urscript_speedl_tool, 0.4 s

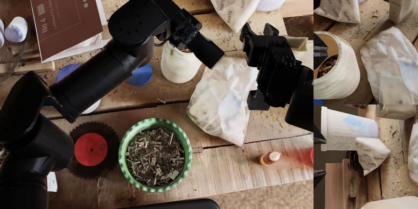R 247 630 382, 3 50 86, -100 0 3, 44. L 90 699 396, 31 91 27, -67 41 -62, 4. Camera 898, 0 96 29, 100 0 0

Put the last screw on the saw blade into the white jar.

speedl(in_tool([0.000, 0.000, 0.000, 0.00, 0.00, 0.00]), a=5) # right
rq_move(147) # right
speedl(in_tool([0.005, 0.014, -0.086, -0.03, 0.01, 0.05]), a=5) # left
rq_move(213) # left
